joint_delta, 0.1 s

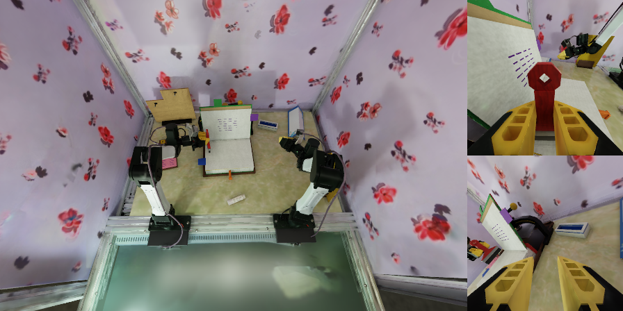R joints -15 103 35 54 -49 22, 422 -290 131, 81 56 -17, 39 -74 -54, 32. L joints -2 110 55 33 71 18, 410 129 165, 26 -96 -12, -96 -27 5, 20. Camera -167 -2 963, 50 -1 -86, -2 -100 0

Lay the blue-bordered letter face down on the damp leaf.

R481552497543587534499 L501483488506517506480
